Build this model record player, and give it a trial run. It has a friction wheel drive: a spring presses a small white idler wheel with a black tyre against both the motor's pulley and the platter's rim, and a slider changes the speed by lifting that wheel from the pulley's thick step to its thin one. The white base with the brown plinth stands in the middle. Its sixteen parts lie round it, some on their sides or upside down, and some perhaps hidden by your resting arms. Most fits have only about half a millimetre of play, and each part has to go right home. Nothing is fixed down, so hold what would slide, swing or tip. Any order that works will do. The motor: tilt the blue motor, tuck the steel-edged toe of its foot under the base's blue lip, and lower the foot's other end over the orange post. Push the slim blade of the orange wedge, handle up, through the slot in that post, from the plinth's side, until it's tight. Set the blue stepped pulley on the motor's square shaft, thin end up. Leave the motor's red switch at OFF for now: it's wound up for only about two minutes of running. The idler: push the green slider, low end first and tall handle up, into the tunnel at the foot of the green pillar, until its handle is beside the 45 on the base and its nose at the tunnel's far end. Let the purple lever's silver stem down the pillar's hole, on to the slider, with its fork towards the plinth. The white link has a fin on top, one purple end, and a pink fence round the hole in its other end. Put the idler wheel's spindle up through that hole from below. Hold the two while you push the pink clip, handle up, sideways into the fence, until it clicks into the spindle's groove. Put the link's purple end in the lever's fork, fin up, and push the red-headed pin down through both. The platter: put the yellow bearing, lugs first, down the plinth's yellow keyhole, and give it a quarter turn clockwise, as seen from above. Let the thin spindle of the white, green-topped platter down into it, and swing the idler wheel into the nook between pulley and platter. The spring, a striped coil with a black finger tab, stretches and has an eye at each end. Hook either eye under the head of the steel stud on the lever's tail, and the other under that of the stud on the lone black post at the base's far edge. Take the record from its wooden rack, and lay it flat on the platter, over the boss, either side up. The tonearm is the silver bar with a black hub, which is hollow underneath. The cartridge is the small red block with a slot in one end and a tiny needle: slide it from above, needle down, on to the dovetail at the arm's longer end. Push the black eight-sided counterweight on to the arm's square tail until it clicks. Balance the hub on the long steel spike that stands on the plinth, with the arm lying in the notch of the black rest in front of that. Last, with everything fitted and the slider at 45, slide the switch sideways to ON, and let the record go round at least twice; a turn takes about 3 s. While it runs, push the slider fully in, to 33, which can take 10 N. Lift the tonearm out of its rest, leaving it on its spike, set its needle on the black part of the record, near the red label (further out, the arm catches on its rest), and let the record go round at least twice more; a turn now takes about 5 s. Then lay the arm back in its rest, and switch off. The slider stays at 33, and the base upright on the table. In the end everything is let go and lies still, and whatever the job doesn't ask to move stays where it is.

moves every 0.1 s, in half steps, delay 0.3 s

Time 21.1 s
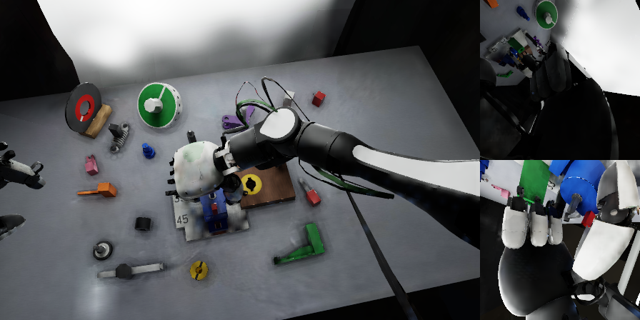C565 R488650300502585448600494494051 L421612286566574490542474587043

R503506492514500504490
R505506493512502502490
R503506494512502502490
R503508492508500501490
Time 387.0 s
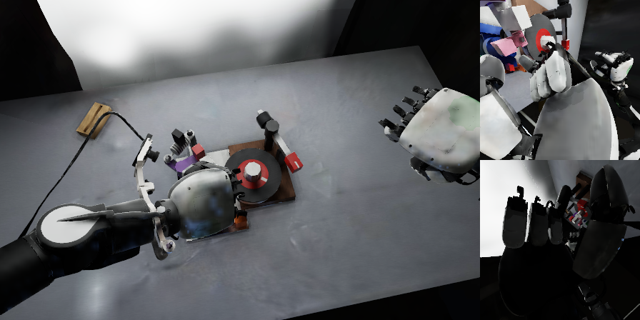C565 R569611309470595507567526430034 L484630295500600501597500523023

L516538490
L511528492
L507522495
L502522500
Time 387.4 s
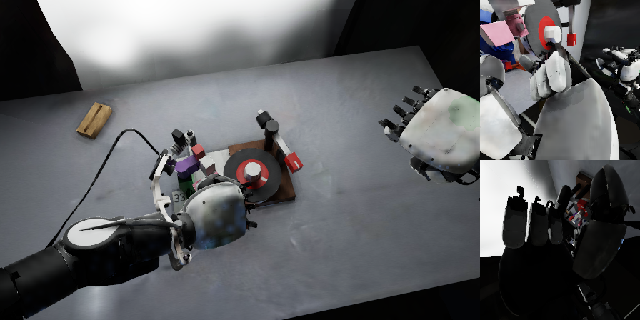C565 R569611309470595507567526430034 L489638292500600501597500522023

L500522500
L500520500
L502514500
L502514500498502500493
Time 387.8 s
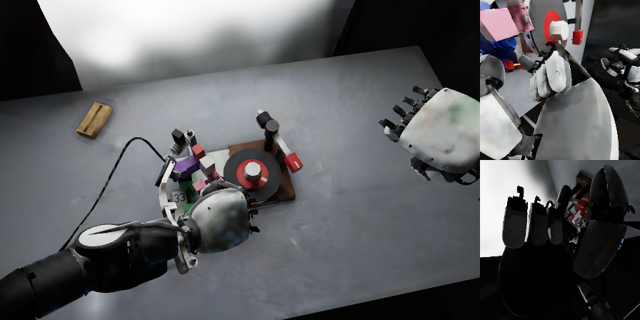C565 R569611309470595507567526430034 L490642291499600500597500522023

L502514500500502500493
L502510502500500500491
L502506500500500500494
L504500503500500500494
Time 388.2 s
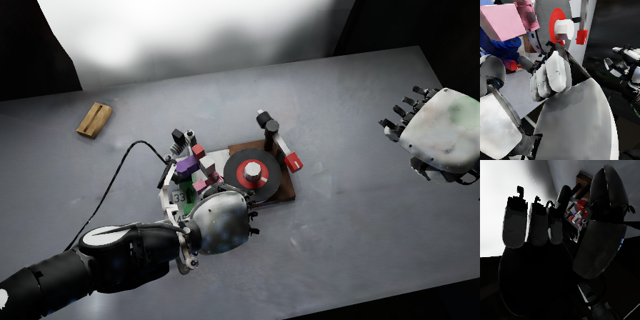C565 R569611309470595507567526430034 L490645291499600500598501522021

L504500503
L503498505
hold
hold
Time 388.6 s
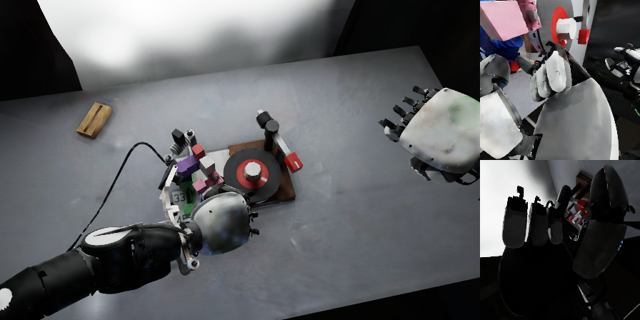C565 R569611309470595507567526430034 L490646291499600500598501522011

hold
L506500503
L512500504
L516500504
L517500505
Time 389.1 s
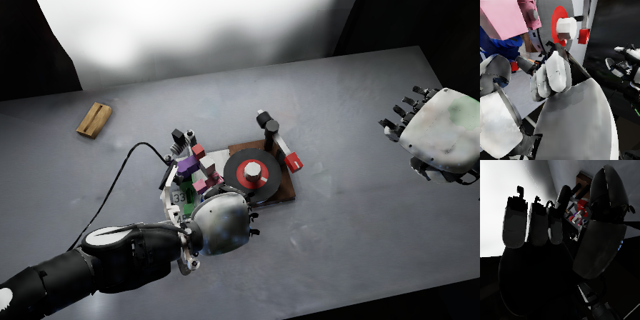C565 R569611309470595507567526430034 L490646291499600499598501522009

L516500504
L514500504
L510500503
L508500503
